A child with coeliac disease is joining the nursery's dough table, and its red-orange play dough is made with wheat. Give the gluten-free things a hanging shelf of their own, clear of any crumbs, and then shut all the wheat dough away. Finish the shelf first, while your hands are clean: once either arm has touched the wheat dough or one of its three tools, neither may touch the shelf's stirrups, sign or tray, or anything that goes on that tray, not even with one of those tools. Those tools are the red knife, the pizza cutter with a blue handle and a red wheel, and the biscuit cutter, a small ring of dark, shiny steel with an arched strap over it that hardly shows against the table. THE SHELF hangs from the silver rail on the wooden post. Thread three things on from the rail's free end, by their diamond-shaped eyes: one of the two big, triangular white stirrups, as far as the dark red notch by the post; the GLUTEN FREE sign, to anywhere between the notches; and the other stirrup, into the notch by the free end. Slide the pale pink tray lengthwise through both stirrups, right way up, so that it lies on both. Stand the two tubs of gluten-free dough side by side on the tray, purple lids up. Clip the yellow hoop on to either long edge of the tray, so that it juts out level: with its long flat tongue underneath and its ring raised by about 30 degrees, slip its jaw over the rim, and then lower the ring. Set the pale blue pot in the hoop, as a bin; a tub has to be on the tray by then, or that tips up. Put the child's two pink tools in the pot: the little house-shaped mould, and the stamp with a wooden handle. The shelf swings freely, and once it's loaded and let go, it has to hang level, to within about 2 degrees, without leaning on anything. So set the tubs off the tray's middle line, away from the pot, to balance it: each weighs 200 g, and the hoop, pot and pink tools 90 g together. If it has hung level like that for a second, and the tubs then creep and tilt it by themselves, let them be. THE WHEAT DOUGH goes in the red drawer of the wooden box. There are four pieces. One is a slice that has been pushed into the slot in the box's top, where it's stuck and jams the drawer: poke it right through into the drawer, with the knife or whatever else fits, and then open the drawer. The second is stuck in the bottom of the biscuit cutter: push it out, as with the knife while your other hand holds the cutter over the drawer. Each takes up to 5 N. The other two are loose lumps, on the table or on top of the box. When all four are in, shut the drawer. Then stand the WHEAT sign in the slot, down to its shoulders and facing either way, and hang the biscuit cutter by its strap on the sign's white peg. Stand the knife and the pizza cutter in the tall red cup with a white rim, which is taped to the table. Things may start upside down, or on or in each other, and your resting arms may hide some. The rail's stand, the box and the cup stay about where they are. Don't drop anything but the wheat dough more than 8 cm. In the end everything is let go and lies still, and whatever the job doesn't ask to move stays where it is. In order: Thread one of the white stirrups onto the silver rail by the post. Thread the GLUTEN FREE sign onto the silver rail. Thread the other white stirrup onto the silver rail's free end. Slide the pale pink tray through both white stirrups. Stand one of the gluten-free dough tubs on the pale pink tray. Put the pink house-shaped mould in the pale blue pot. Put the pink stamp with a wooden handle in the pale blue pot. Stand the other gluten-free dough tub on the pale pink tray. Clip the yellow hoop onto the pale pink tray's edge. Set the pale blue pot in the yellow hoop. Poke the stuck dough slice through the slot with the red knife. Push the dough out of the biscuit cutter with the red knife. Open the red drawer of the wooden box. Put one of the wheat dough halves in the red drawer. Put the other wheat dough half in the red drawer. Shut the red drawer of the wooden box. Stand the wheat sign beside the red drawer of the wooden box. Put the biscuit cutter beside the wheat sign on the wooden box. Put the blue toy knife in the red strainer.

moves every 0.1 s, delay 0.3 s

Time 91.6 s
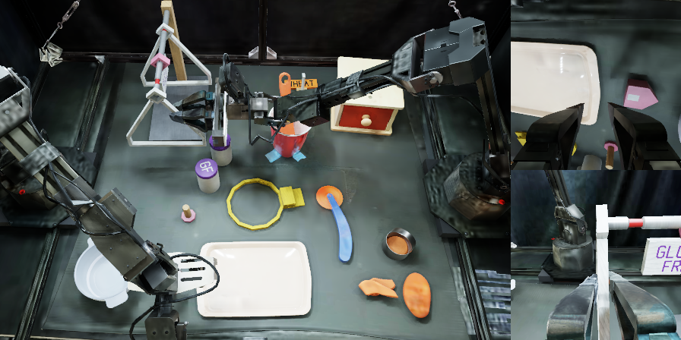C558 R462656382400496498499499600009 L476691310519597516598480502028

hold
hold
hold
R500500502
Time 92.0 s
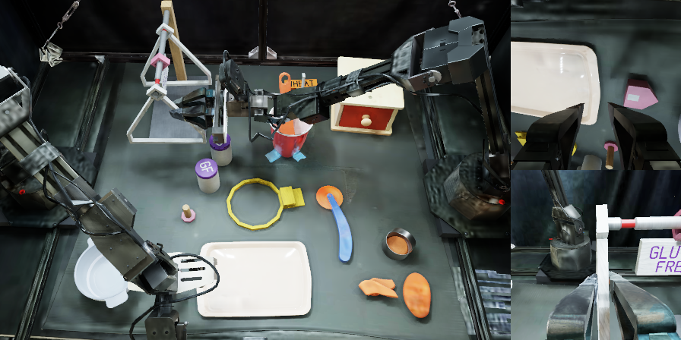C558 R462656383400496499499499600009 L476691310519597516598480502028

R500499504
R499500508
R499500511
R500500511
R500500510
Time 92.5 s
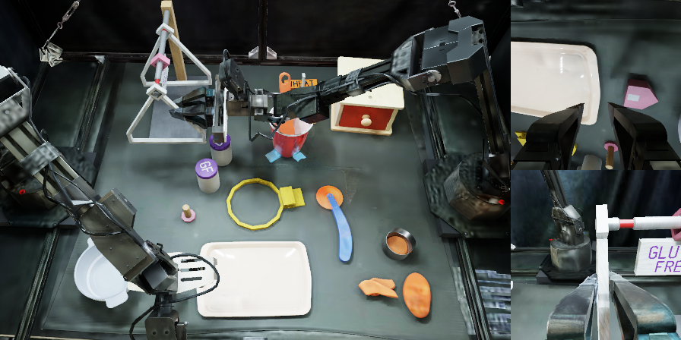C558 R462656384400496498498500600009 L476691310519597516598480502028

R500499508
R499500507
R500500505
R500502504
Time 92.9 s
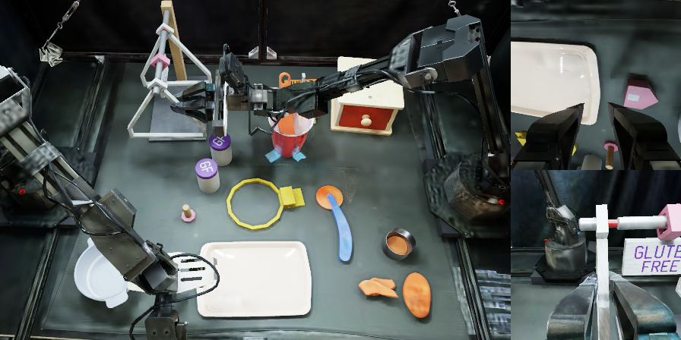C558 R462656388400496499499500600009 L476691310519597516598480502028

R500502502
R500502501
hold
hold
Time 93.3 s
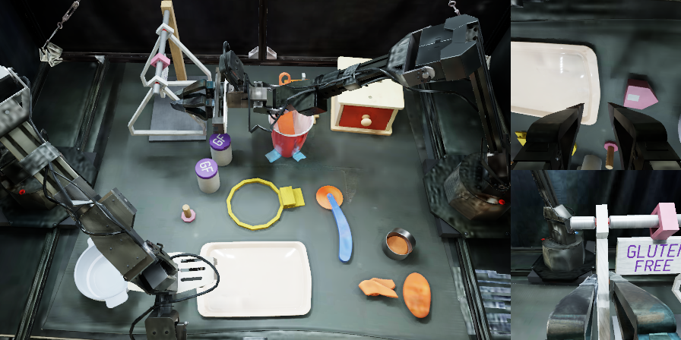C558 R462657390400496499499500600009 L476691310519597516598480502028

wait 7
R500500500500500500515 L500500500
R500500500500500500515
R500500500500500500511 L501500501
hold
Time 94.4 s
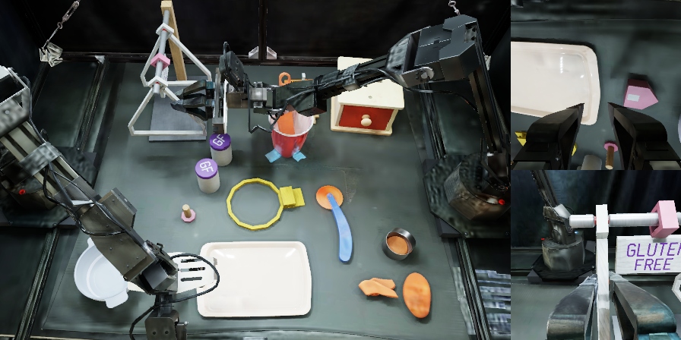C558 R462657390400495499499500600011 L476691310519597516598480502028

R503500499
R507500500
R515501500
R523501500
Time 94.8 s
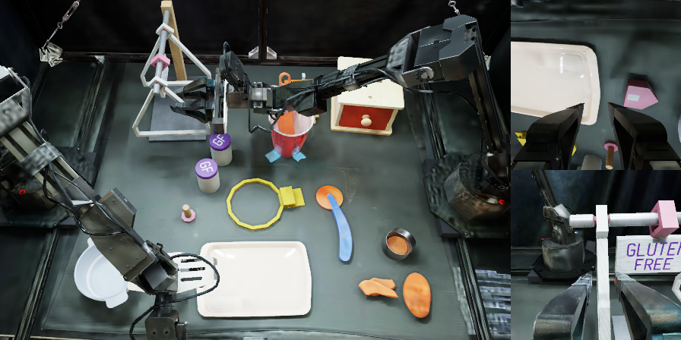C558 R462657390400495499499500600022 L476691310519597516598480502028

R531493498500501500500
R536490496499503499500
R539487491497505498500
R541486488495507497500
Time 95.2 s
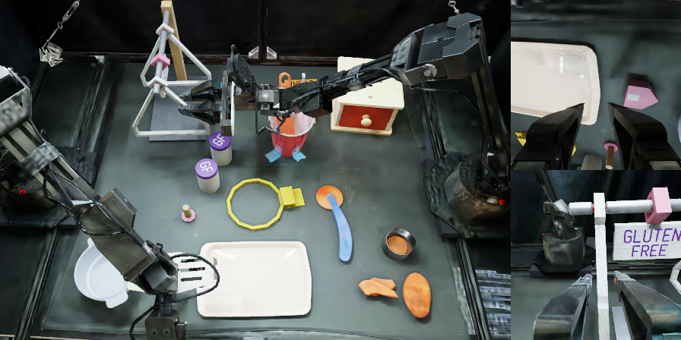C558 R468659390400497499499501600022 L476691310519597516598480502028

R539487486495507497500
R540493484494507496500
R542498486494507496500
R544500488494507495500
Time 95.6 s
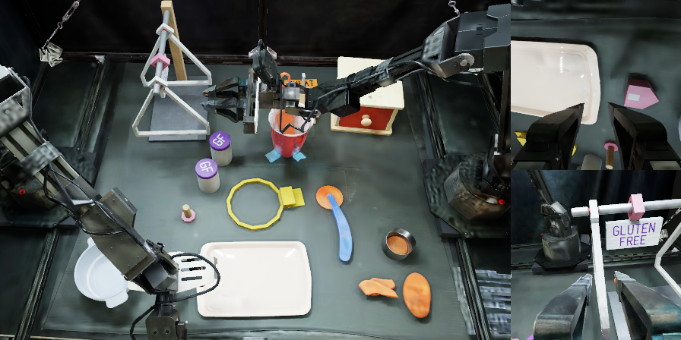C558 R481654389400499508508506600022 L477691310519597516598480502028

R530502490496504496500
R528505493496504497500
R530510496496505496500
R530510496496505496500
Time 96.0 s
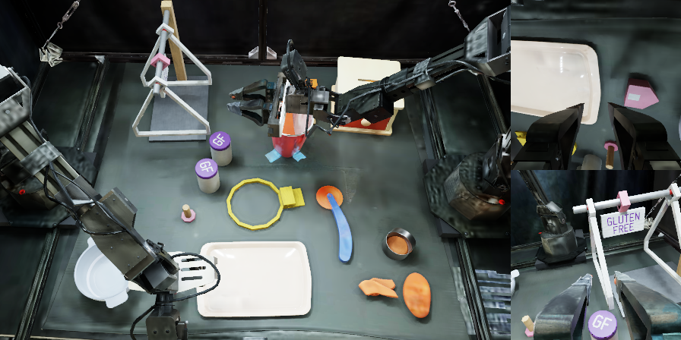C558 R494652387402504517517512598022 L477691310519597516598480502028

R526510494496504496500
R522510495497502497500
R518509495498501497500
R515509496499501497500
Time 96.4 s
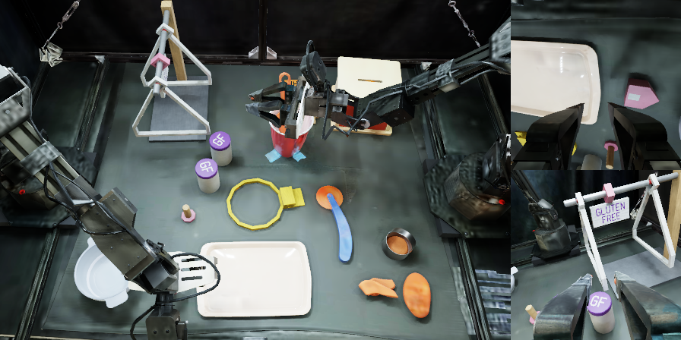C558 R503654387403507524525517595022 L477691310519597516598480502028

R513508496499501497500
R512508496499501497500
R511508495
R511509495499500498500
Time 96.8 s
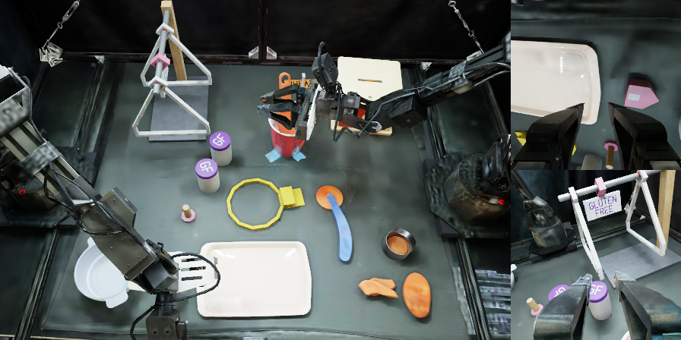C558 R508655388404509526528519594022 L477691310519597516598480502028

R509508495
R507507495
R505506495500500498500
R504506495
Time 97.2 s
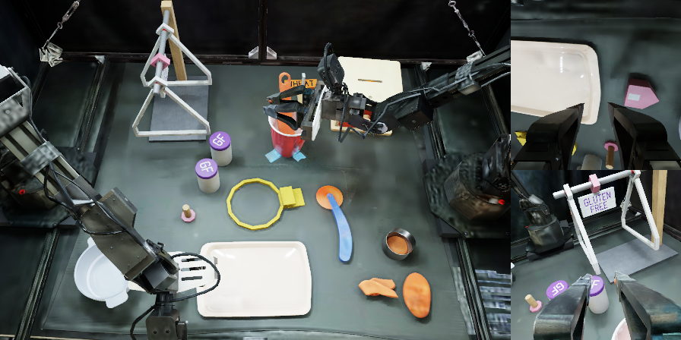C558 R511656388405510528530520593022 L477691310519597516598480502028

R503506494
R503506493500498498500
R503506493500498498500
R502505494
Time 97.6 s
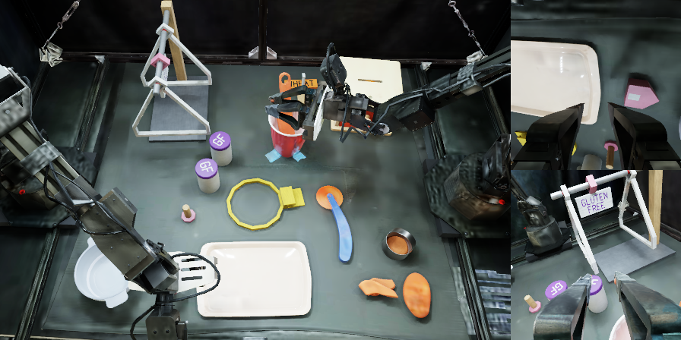C558 R511656388405510529531520593022 L477691310519597516598480502028

R501503497
R501502498
hold
hold
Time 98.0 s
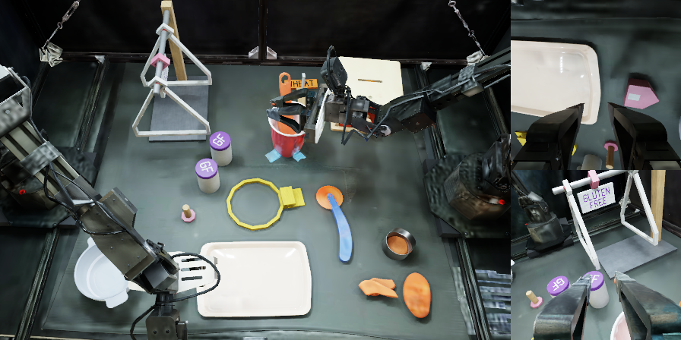C558 R512657387405512528530520593022 L477691310519597516598480502028

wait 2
L501505500
L502510502
L503515503
L503517505
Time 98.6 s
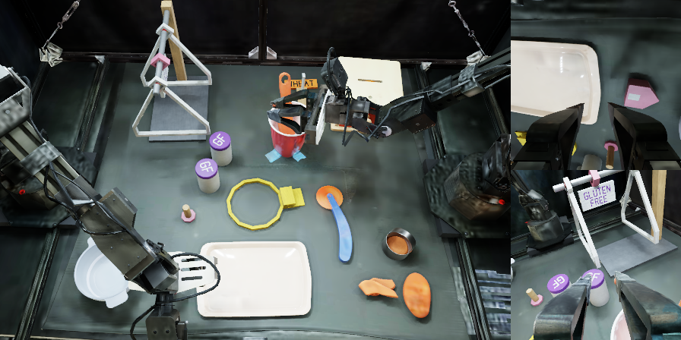C558 R512658386405512528530520593022 L477691310519597516598480502028

L503517506
L502515506
L500510505
L499509505
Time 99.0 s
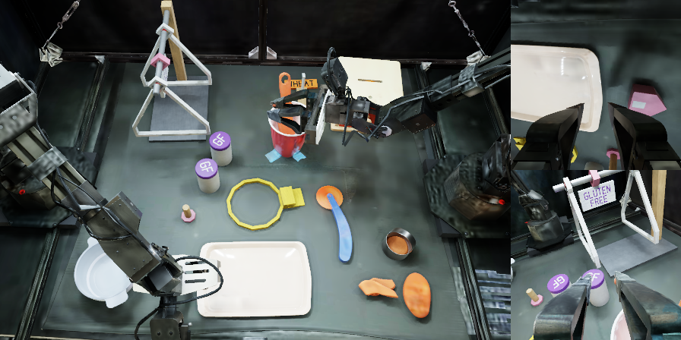C558 R512658386405512528530520593022 L478696310520597516598480501028

L500509504
L500510505
L500509504
L500508504
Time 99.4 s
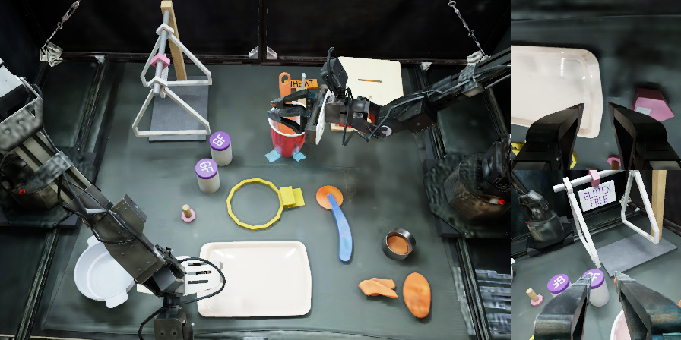C558 R512658386405512528530520593022 L479699311520597516598480500028

L500507504
L499505504
L499504504
L499504504
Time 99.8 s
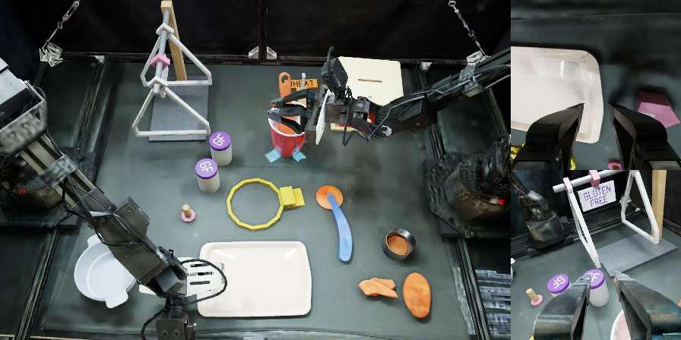C558 R512658386405512528530520593022 L479701311520597516598480500028

L499504504
L499504504
L499504504
L499504504
L499504504
L499504504
L499504504
L499504504
L499504504
L499504504
L499504504
L499504504
L499504504
L499504504
L499504504
L499504504
L499504504500498500472
L499504504500498500472
L499503505501498500485
L499503504501499501488
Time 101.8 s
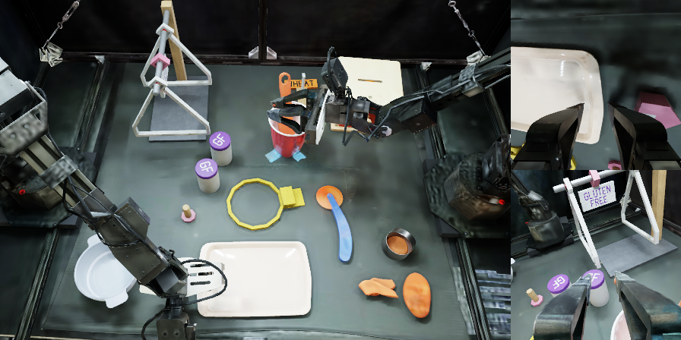C558 R512658386405512528530520593022 L479701311520597516598479501016

L499503504501499501489
L499503504501499501489
L499503504
L499502503
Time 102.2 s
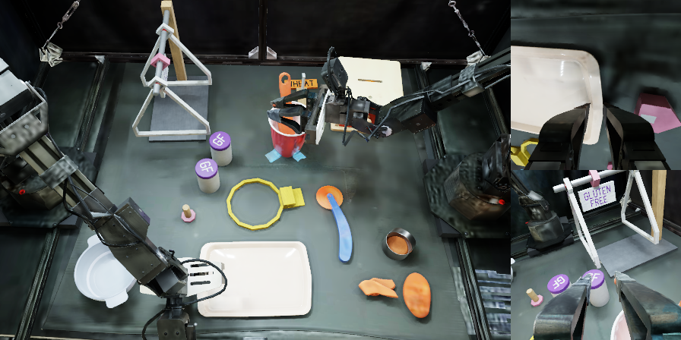C558 R512658386405512528530520593022 L479701311521597516598479502013

L499503504
L499503504
L499502503
L499503504
L499502503
L499502503
L499502503
L499502503
L499503503
L499503503
L499502503
L499502503
L499503503
L499503503
L499502503
L499502503
L499503503
L499500503501499498490
L500497503501499496490
L500491503501499491490
L501485503501500487490
L501480501500501484490
L501477496499502481490
L501476493499503480490
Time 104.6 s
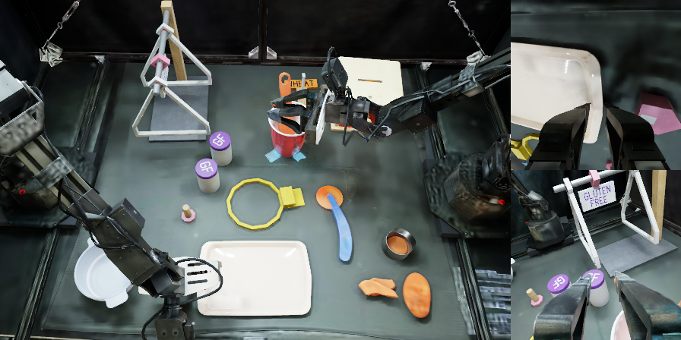C558 R512658386405512528530520593022 L479701313528594519596471504012

L502477493500503480491
L502477493500503480492
L502478493500503480493
L502477492500504479493
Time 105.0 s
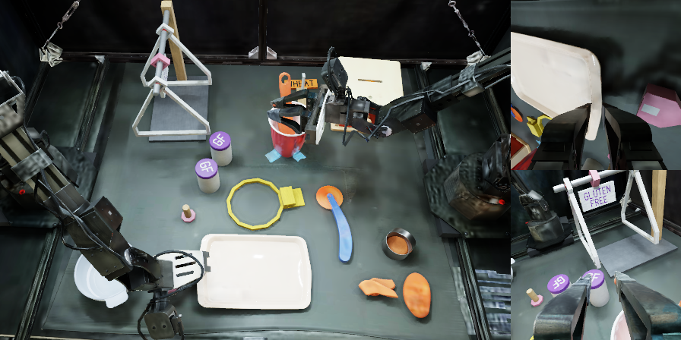C558 R512658386405512528530520593022 L479695315550584520586449505009

L502477493501504479494
L502476493501503479494
L502477494501503480495
L502478494501503481496
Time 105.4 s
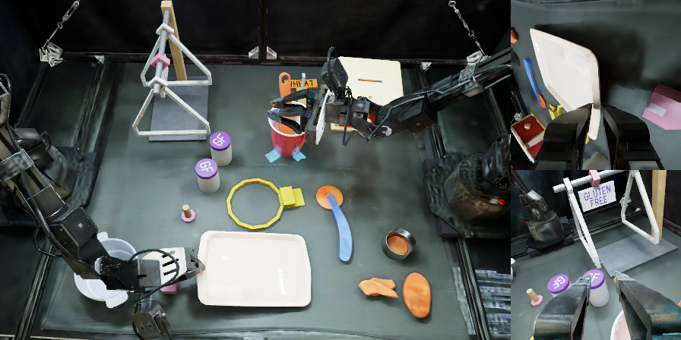C558 R512658386405512528530520593022 L480691314566572520573432504007

L502479494500502482496
L501484494500502487496
L500490494501502492496
L499494495501502496496
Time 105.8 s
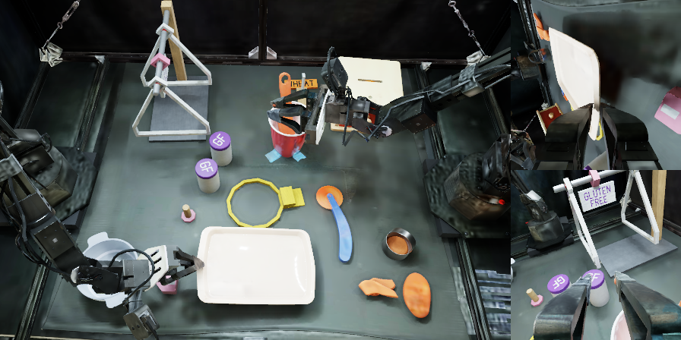C558 R512658386405512528530520593022 L481686314580556520557418504006

L499495495
L498497496
L498497495
L499497496
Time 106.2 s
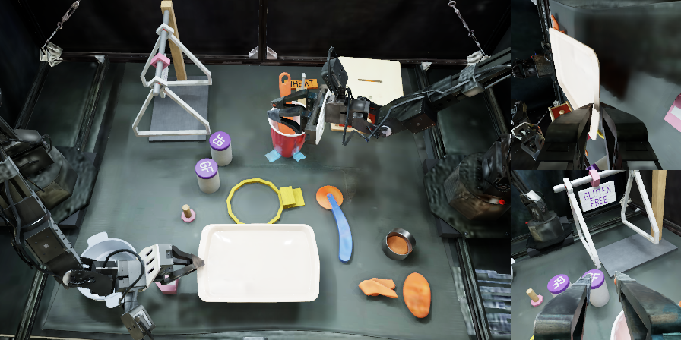C558 R512658386405512528530520593022 L481684314583551520552415502006

L499498497
hold
hold
hold
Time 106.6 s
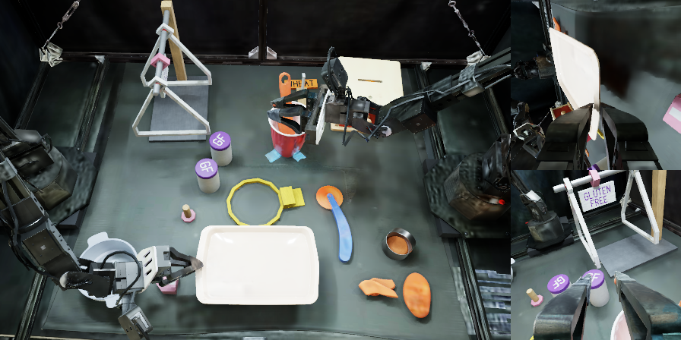C558 R512658386405512528530520593022 L481683313584550519551414502006

L501497500500497500496
L501494500500495500496
L502489499500490499496
L502487498500485499496
L502486498500482500496
L501486498499481500496
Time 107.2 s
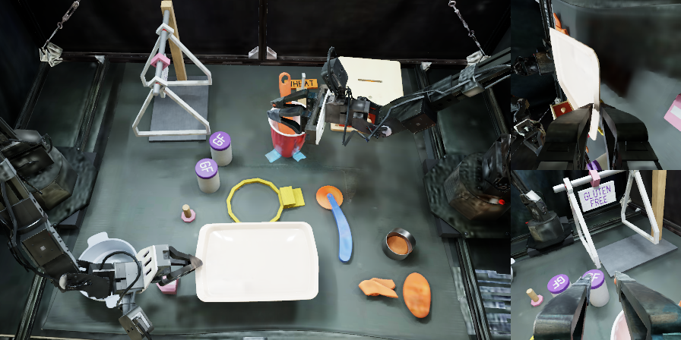C558 R512658386405512528530520593022 L481682313583550525551414505005

L500487499499481501496
L500488499500481501496
L499490500500481500496
L499490500500481500496
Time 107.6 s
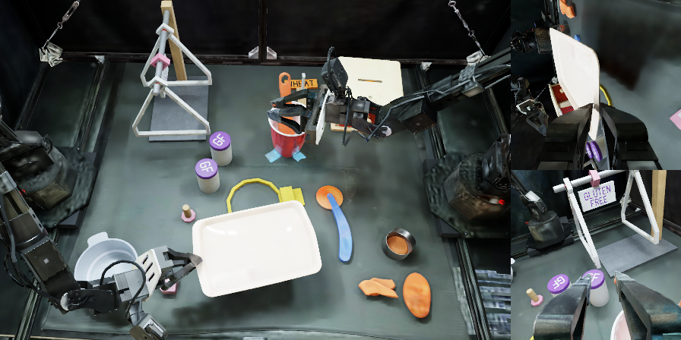C558 R512658386405512528530520593022 L480677313575550543548414516005

L498492501500481500496
L498492501499481501496
L498494503499481501496
L498494506499480500496
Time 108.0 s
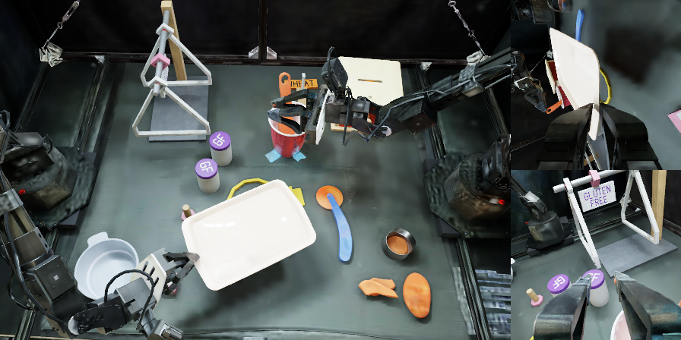C558 R512658386405512528530520593022 L479674313563550559543414526005

L498496507499480500496
L497496507499480500496
L496498508499480500496
L495499509499479499496
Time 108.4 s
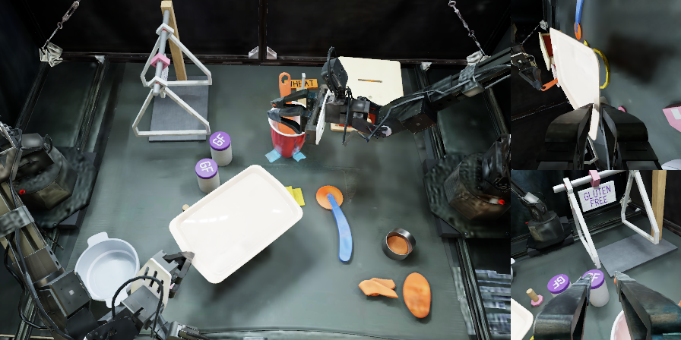C558 R512658386405512528530520593022 L477673314548550572537414535005

L493500510499479499496
L493501511499480500496
L492502511499480500496
L491504512499480500496
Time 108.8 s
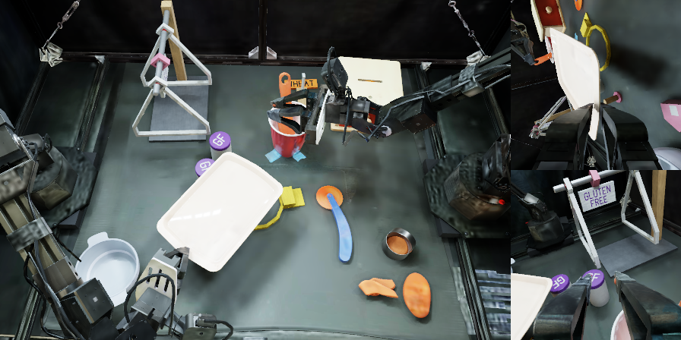C558 R512658386405512528530520593022 L474673316529550582527414543005

L489506514499480499496
L488507514499480500496
L487507515499481500496
L487507514499482500496
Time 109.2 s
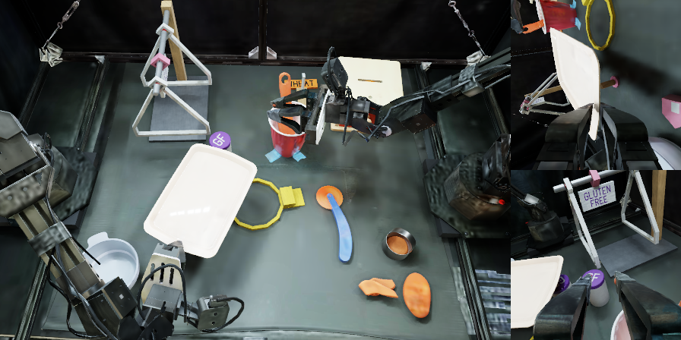C558 R512658386405512528530520593022 L470675320509550586517414548005

L490506511499486500496
L491505510499489500496
L492505510500491500496
L493504509500493501496
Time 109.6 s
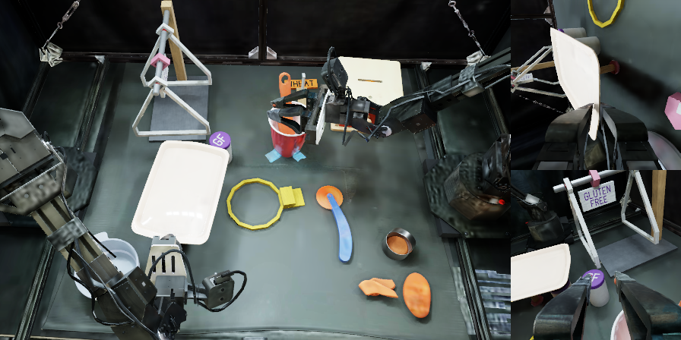C558 R512658386405512528530520593022 L465677323491551586506414551005

L494503509500493501496
L494503508500493500496
L496502507500495500496
L497502507500495500496
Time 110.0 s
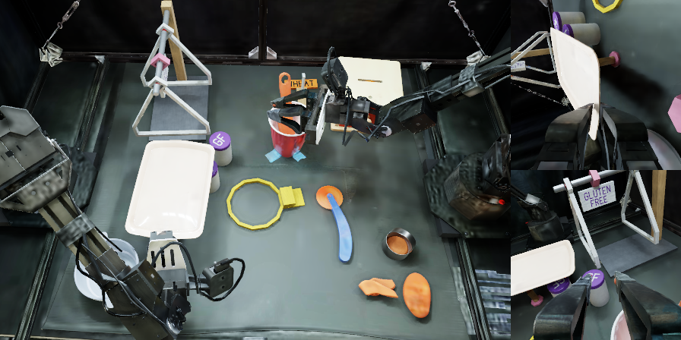C558 R512658386405512528530520593022 L463679326483551585501414551005

L496502506500495500496
L497501506500496501496
L499500504
L500499504
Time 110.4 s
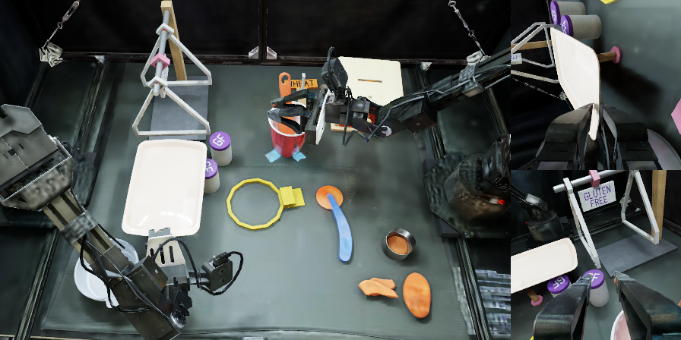C558 R512658386405512528530520593022 L461680327480550584499414551005

L500500503
L500500503
L500500503
L501499503
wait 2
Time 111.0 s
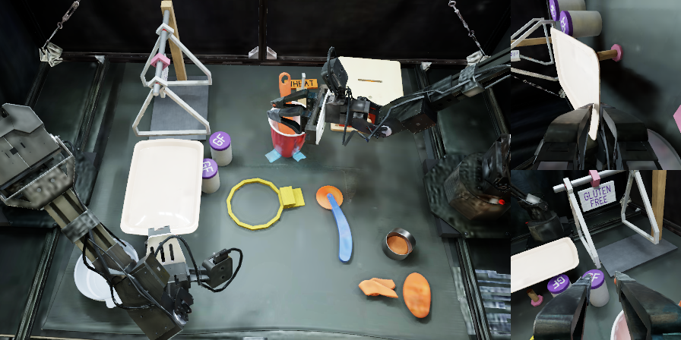C558 R512658386405512528530520593022 L461680327478550584498414551005

hold
hold
hold
L500499502500500499496
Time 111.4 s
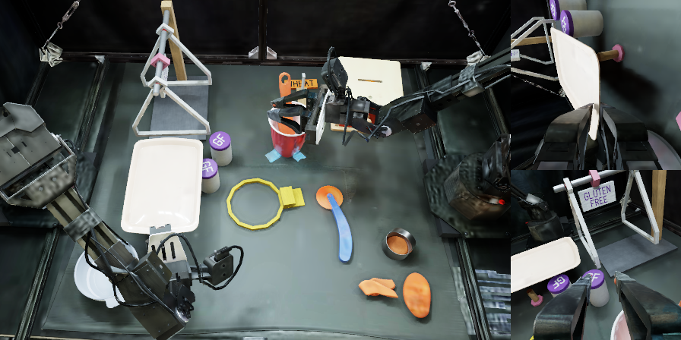C558 R512658386405512528530520593022 L461680328478550584498414551005

L501499504
L501498507501499498496
L502497509501499497496
L502496512501499497496
L502496515500500497496
L502496517499500497496
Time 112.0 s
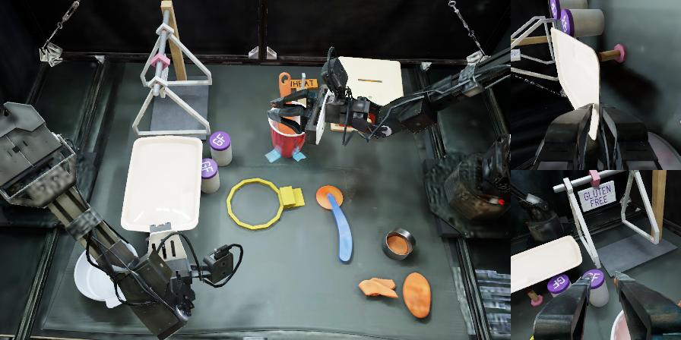C558 R512658386405512528530520593022 L461681331477548585498413549005

L501497518499500497496
L501496520
L501497522
L501497527
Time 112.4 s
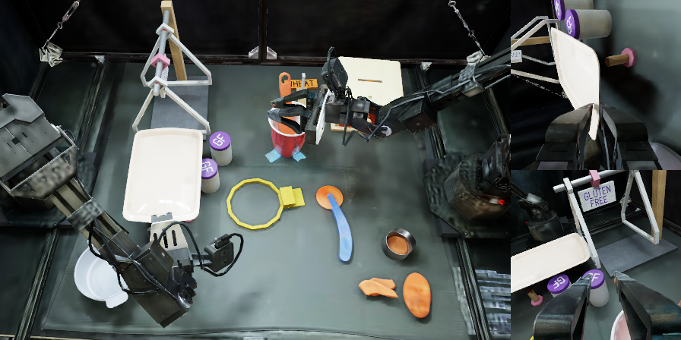C558 R512658386405512528530520593022 L461681336477548585498413549005

L501497532
L501497537
L500497539
L500498540
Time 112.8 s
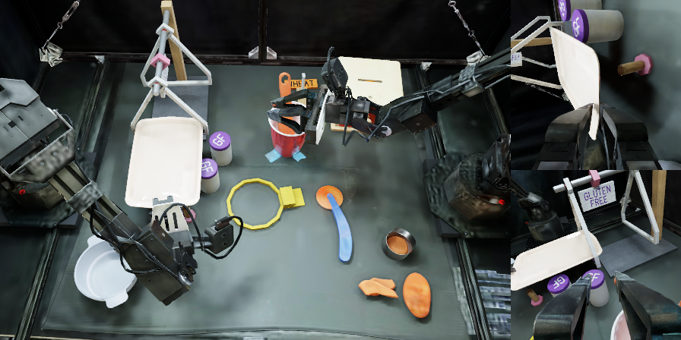C558 R512658386405512528530520593022 L460681347477548585496413549005

L500498540
L500498539
L500498537
L501498533
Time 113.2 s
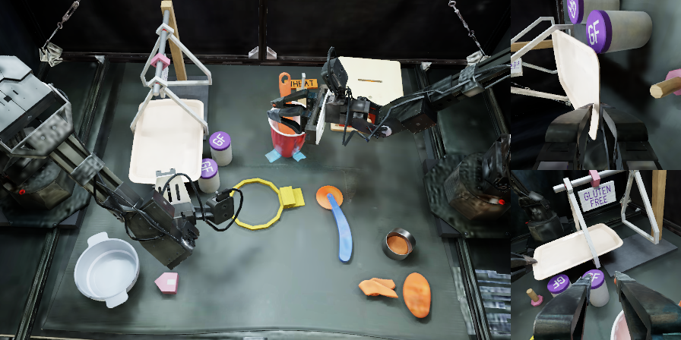C558 R512658386405512528530520593022 L460680359477549584496413549005

L501498530
L500499528
L501499525
L501499517
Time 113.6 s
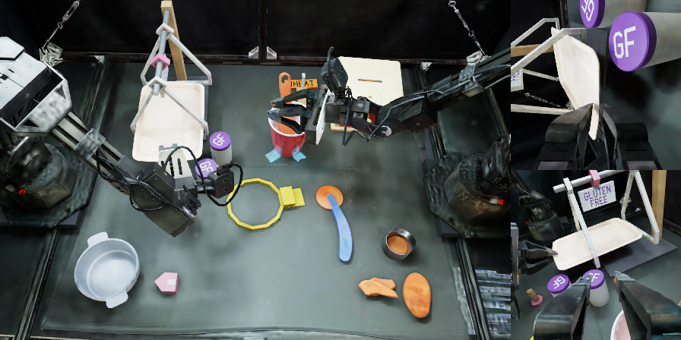C558 R512658386405512528530520593022 L460680371477549584496413549005

L501498514
L501498513
L501499512
L501499510
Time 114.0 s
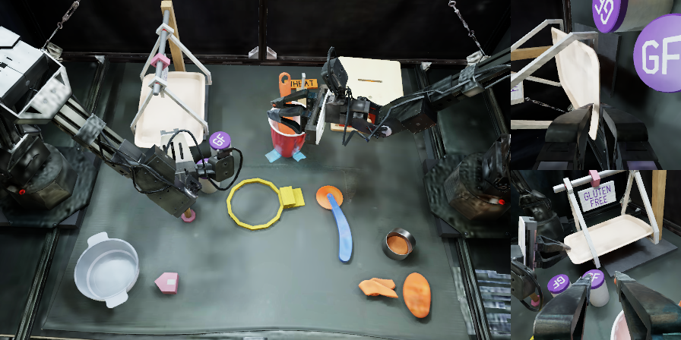C558 R512658386405512528530520593022 L459680379477549584496413549005

L501499506
L502500503
L502502499
L502504497
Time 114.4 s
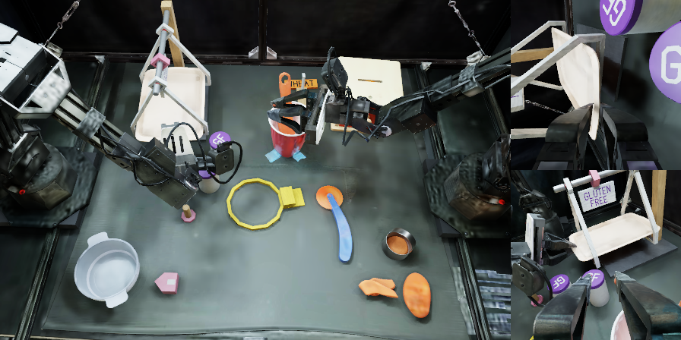C558 R512658386405512528530520593022 L459680382477549584495413549005

L501505497
L501507497
L501507497
L500506497
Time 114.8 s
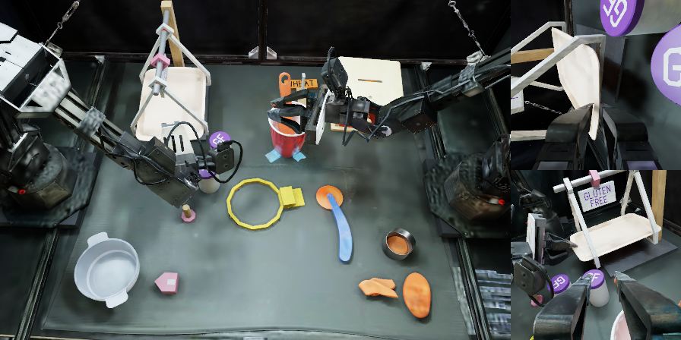C558 R512658386405512528530520593022 L460681382478549584495413550005

L500505497
L500504498
L501503498
L501503498
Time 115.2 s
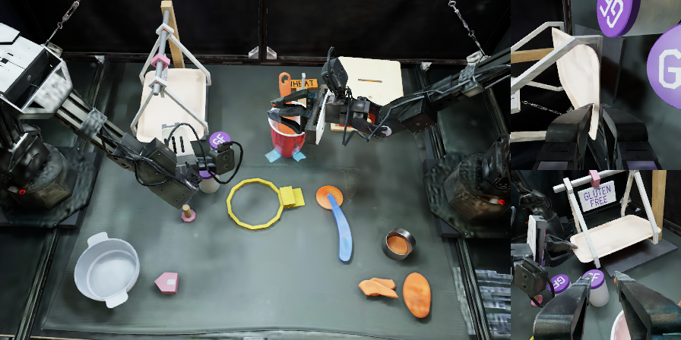C558 R512658386405512528530520593022 L460682382478550584495413550005

L501502498
L501501498
hold
hold
hold
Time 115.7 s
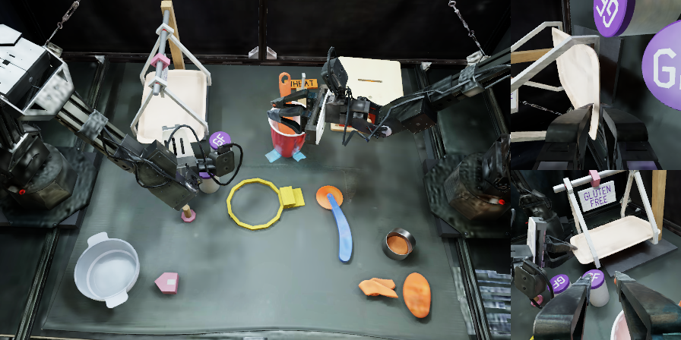C558 R512658386405512528530520593022 L460682381478549584495413550005

L500500500500500500518
L500500500500500500518
L500500500500500500513
hold
hold
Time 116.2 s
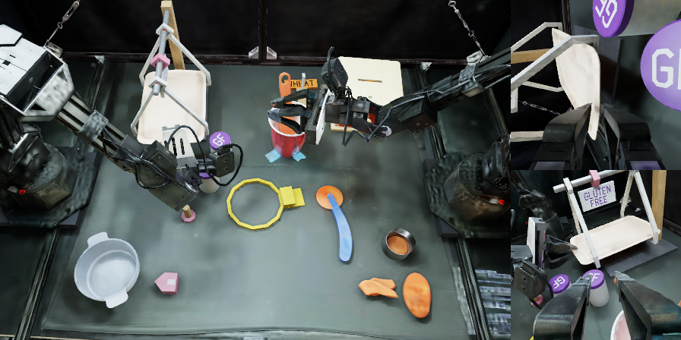C558 R512658386405512528530520593022 L460682381478549584495413550020

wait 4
L500499499
L501499498
L502496493
L503493488
L506489482
L507488478
